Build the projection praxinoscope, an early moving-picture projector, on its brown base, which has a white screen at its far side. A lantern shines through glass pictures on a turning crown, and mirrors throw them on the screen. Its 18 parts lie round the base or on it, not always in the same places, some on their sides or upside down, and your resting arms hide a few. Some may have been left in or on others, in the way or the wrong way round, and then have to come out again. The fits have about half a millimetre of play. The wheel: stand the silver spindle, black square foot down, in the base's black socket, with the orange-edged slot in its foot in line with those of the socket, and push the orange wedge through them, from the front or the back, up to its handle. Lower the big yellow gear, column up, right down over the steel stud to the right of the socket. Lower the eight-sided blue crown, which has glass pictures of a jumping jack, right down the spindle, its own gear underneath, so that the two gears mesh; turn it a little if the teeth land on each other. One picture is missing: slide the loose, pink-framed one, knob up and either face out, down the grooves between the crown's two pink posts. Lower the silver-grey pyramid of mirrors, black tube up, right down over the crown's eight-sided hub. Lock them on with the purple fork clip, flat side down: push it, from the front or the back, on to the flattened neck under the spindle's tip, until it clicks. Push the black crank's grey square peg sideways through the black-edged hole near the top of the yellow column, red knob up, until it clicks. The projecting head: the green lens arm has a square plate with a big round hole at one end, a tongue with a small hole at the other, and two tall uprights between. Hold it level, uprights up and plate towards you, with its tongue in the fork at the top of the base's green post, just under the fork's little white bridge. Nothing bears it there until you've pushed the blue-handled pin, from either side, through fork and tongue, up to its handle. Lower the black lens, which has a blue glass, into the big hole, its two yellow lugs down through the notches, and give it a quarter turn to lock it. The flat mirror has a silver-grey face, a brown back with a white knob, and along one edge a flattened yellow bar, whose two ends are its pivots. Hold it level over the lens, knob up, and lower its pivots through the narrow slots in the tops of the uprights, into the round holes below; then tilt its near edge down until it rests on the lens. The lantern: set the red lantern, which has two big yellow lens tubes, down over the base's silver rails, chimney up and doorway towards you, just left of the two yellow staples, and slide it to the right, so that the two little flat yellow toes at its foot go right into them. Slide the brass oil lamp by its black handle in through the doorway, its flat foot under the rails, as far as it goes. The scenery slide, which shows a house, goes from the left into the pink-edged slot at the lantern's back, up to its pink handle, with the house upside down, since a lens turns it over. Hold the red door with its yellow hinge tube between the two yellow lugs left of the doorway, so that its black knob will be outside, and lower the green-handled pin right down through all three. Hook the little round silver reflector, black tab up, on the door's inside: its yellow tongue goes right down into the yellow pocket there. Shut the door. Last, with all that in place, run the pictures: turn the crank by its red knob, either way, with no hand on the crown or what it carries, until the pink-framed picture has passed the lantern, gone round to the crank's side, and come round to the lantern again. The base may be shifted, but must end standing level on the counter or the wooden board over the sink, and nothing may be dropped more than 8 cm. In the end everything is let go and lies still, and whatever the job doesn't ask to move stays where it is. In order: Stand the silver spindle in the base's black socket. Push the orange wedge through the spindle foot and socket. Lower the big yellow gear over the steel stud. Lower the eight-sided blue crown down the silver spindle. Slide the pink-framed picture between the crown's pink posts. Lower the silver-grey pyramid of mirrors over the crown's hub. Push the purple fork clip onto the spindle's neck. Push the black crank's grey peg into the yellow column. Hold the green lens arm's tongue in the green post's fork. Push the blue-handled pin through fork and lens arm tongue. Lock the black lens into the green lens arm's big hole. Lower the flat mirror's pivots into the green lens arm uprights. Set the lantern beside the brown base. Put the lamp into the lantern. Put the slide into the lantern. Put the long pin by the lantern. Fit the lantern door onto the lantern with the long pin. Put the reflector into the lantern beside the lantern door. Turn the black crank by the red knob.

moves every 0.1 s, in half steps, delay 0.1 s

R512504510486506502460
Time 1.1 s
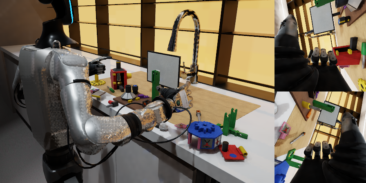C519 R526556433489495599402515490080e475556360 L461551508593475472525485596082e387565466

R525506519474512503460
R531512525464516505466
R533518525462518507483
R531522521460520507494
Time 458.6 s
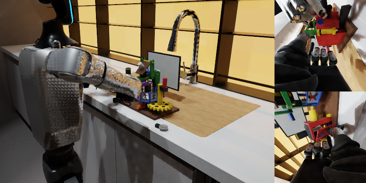C519 R473571483558577526533507406020e491547417 L467561501561473425577498564022e397560479

R498462494
R498474496
R502488496
R504498498
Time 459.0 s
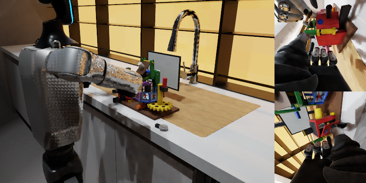C519 R472566482558577527533507406020e492545419 L467561501561473425577498564022e397560479

hold
hold
hold
hold
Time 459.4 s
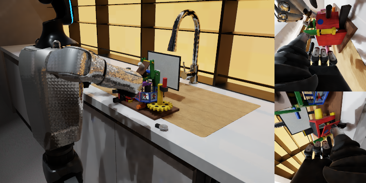C519 R472566482558577526533507406020e492545418 L467561501561473425577498564022e396560478

R506486486498510512500 L488500496498486506500
R507470474497516526500 L478500493496474512500
R511462464499520536500 L479500483496468514500
R515464461499522538500 L487496480496468514500
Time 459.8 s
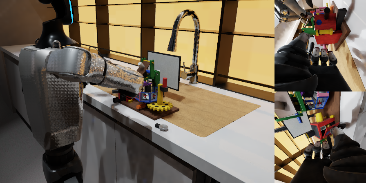C519 R474563479553582522526508404020e493544417 L464562501570475433570503571022e390558477

R525472457499526538500 L491502478496466514500
R533476457499526536500 L491506474499466516500
R544482450499528536500 L493514468499466516500
R550486448501528534500 L491518464499466516500
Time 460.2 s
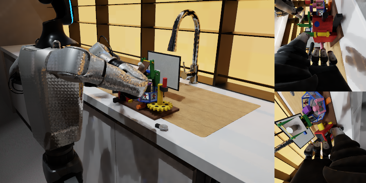C519 R479558471537592514508512401020e496544412 L462564497585480451552513584022e382553474

R552492444503526532500 L491522460499468516500
R554494444503526528500 L490526456499470516500
R541496457503518520500 L493522464500478512500e489516474
R541498459505518518500e510490442 L495524466500480512500
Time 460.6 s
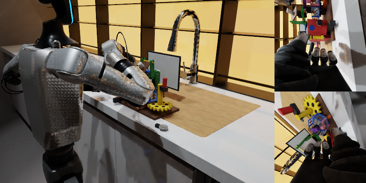C519 R490557461522597509488512401020e499545400 L460567491594487469533518593022e378552470

R544504452503518518500e506490432 L497526468500478514500
R548508448503520518500 L497526466498478514500
R546510450503520518500 L503524468499478516500
R550512446503520516500 L509522472498478514500
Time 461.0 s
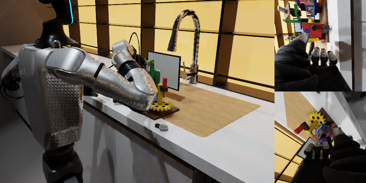C519 R498558452513599508474511404020e500544388 L460571486598492483518522596022e379557466

R550514444502520514500 L513522472498478514500
R550518444502522512500 L507518478498488512500
R548522446504524512500 L499512484500496510500
R548526446502524510500 L496506490
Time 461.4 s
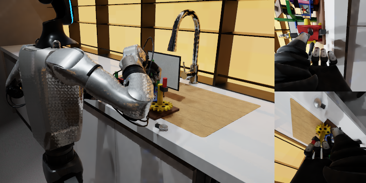C519 R507561442505600507460509409020e497543376 L462573483600498495506524597022e383563463

R540538451502524508500 L498504492
R533544459502522506500 L498502492
R525544467500520506500 L498502492
R527534473500518502500 L498500494
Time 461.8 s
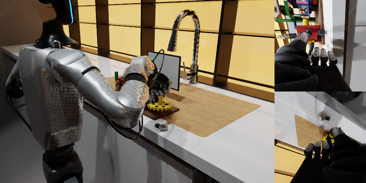C519 R513570433499600508446506416020e492544367 L462574482600499494505524597022e382563463

R519522481498512500500
R510524488498510500500
R504526494498510498500
R500530494498508500500
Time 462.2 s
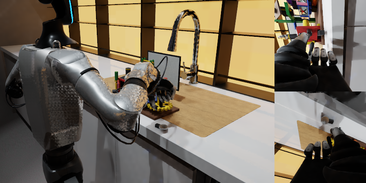C519 R515572431499600508441506419020e490545366 L462574482600500494506524597022e382563463

R498528494496506500500
R498526494496506500500
R498526494496506500500
R498526494496506500500
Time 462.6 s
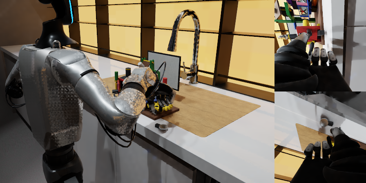C519 R515576431499600508439506421020e489547366 L462574482600500494506524597022e382563463

R498524492496506500500
R500518492
R500512494
R498510494
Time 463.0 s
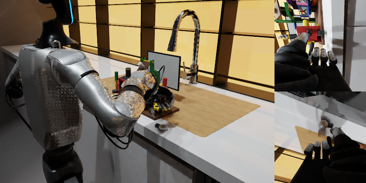C519 R515578431499600508436505423020e489549367 L462574482600500494506524597022e382563463

R498508494
R500508494
R498506496
R500506496
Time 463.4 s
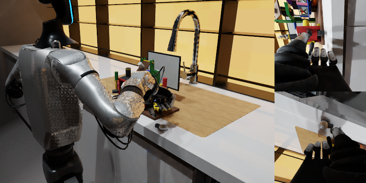C519 R515579431499600507436505423020e489549367 L462574482600500494506524597022e382563463

R500504496
hold
hold
hold
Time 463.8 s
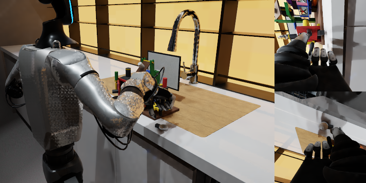C519 R515579430499600506436504423021e489549367 L462574482600500494506524597022e383564463

hold
L514500500502496500500
L528500499504494500500
L524502499504496500500
L518508501
L518508501
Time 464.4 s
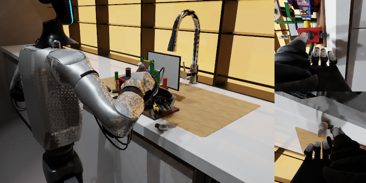C519 R515579430499600506436504423021e489549367 L466573481600498497504522597022e387567463

L516504501
L514504502
L514504502
L514502500
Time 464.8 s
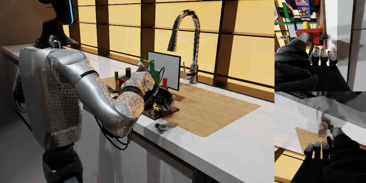C519 R515579430499600506436504423021e489549366 L468573482600499497503522598022e389568463

L512504500
L512504500
L510504502
L508504500
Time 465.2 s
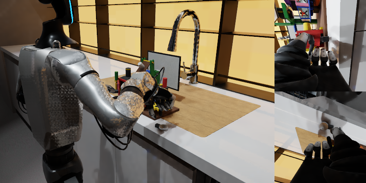C519 R515579430499600506436504423021e489549366 L471573481600499497503521598022e392569463

L506502500
L504502500
L502502502500500502476
L502502500500500502476
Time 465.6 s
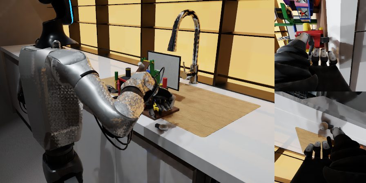C519 R515579430499600506436504423021e489549366 L471573482600499497503521598014e392570463

L502502500498500500490
L502502500498500500490
L502502500498500500490
hold
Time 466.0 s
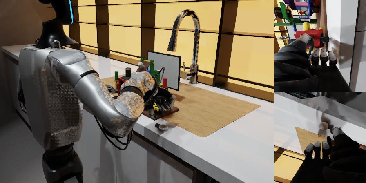C519 R515579430499600506436504423021e489549366 L471573482600499497503522598014e393570463

hold
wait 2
L498500500500506500490
L496500500500512500490
L494500500500518500490
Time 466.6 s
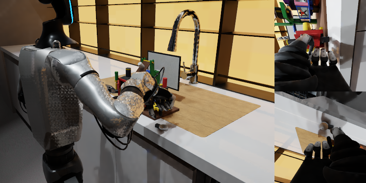C519 R515579430499600506436504423021e489549366 L471573482600500495505521598014e391568464

L492500500500522500490
L490500500500526500490
L490500500498528498490
L490500502498530498490
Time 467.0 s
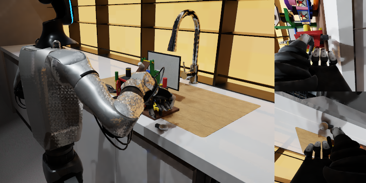C519 R515579430499600506436504423021e489549366 L470573482598500482517521596014e387564467

L488500502498530500490
L488500502500534500490
L488500504500534500490
L486500506498536500490
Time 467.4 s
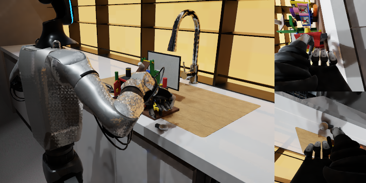C519 R515579430499600506436504423021e489549366 L467573483594499465535521591014e383558471

L486500506498538502490
L486500508500538502490
L486502508500538502490
L486502510500538502490
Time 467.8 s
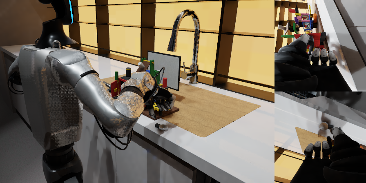C519 R515579430499600506436504423021e489549366 L465573485584499445554521581014e381553474

L500500500500500500490
L500500500500500500490
L498498498
L496500500502508502490
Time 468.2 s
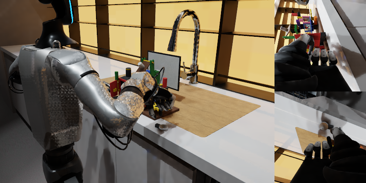C519 R515579430499600506436504423021e489549366 L465573486580498439559521577014e382552474

hold
hold
hold
hold
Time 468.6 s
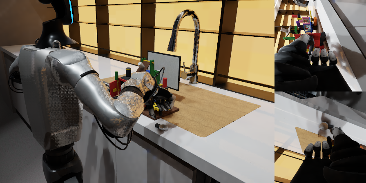C519 R515579430499600506436504423021e489549366 L465573486579498439560521577014e382552475

hold
hold
hold
L496498504500506500490
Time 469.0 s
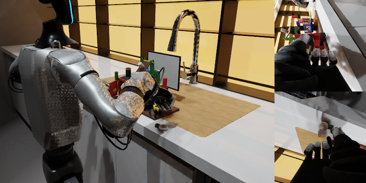C519 R515579430499600506436504423021e489549366 L464573486578499438561522576014e382552475

L492496506500512500490
L490496510500520500490
L490496512500522498490
L493496516500526498490
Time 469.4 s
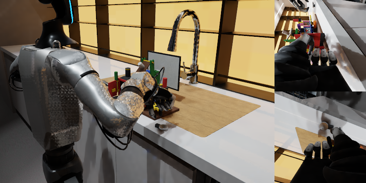C519 R515579430499600506436504423021e489549366 L463573486571499429569522569014e383551476

L493496518500528498490
L493496518500528498490
L491496518498528498490
L493496518498526498490
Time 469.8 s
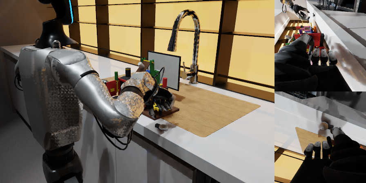C519 R515579430499600506436504423021e489549366 L462573488558499418580523556014e386552478

L495496518500524498490
L497498516500520498490
L497498516500516496490
L498498512500508496490
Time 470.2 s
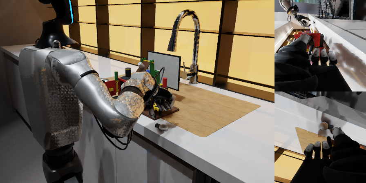C519 R515579430499600506436504423021e489549366 L461573490543498410588523542014e392554481

L500496508
L500496508
L502496506
L502496506
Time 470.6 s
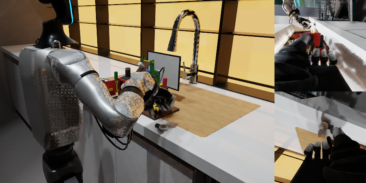C519 R515579430499600506436504423021e489549366 L461573491540498408589523539014e393555481

L502496506
L502496506
L502496506
L502496504
L502496504
L502496502
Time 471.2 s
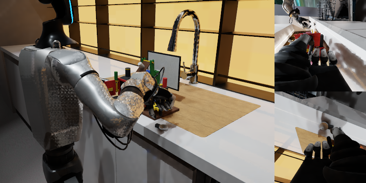C519 R515579430499600506436504423021e489549366 L461573491540498409589522539014e394555481

L502496502
L502496502
hold
hold
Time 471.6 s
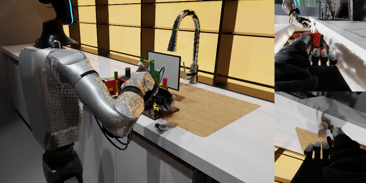C519 R515579430499600506436504423021e489549366 L461573491541498409589522539014e394555481

hold
R500514502502498500500
R500526502502496500500
R500526500
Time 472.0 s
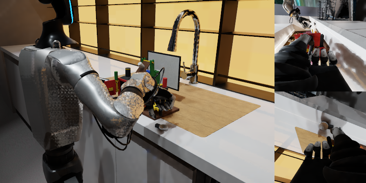C519 R515580431499600507437505423021e488549366 L461573491541498409589522539014e394554481

R500524500
R498522502
R498520502
R500518500
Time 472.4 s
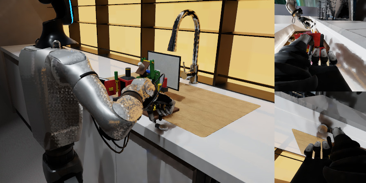C519 R515584431499600508438505422021e487550366 L461573491541498409589522539014e394554481

R500520500
R498518500
R498516500
R498514500
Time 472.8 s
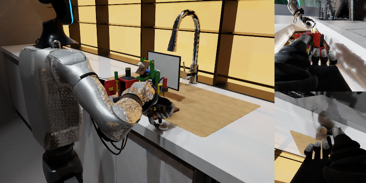C519 R515587431499600508437505422021e487551366 L461573491541498409589522539014e394554481

R498512502
R498510500
R500508500
R500506500
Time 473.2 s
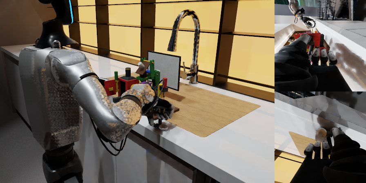C519 R515588431499600508437505422021e486552366 L461573491541498409589522539014e394554481

R498504500500500502477
R498502502500498502477
R498502502500500502492
R498502502500500502492
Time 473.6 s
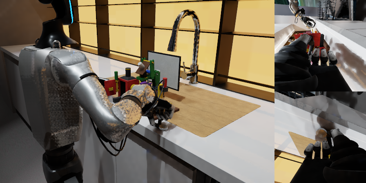C519 R515589431499600507438505422011e486552366 L461573491541498409589522539014e394554481

R498502500500500500492
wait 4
R498490500
R498480500
R500470500
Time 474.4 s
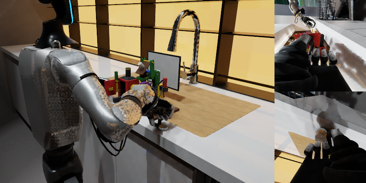C519 R514588431498600506438504422011e487552366 L461573491541498409589522539014e394554481

R504460502
R506470502
R504482502
R504490502
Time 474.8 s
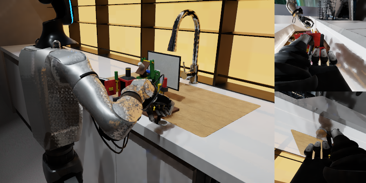C519 R514585431498600507438504422011e487550366 L461573491541498409589522539014e394554481

R506490502
R506490502
R506490502
R504494500
R502496500
